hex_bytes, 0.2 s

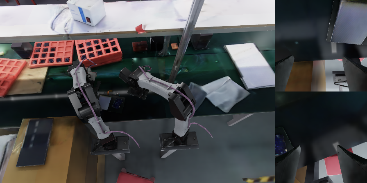R -5 834 434, 15 94 31, 91 -1 -41, 66. L -319 851 436, -1 100 1, 99 1 -11, 87. Camera 943, -1 87 49, 100 1 0

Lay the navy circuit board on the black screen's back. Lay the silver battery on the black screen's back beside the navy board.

8008008007F87FD7FF3D17C97347CB7D77AE7F7001
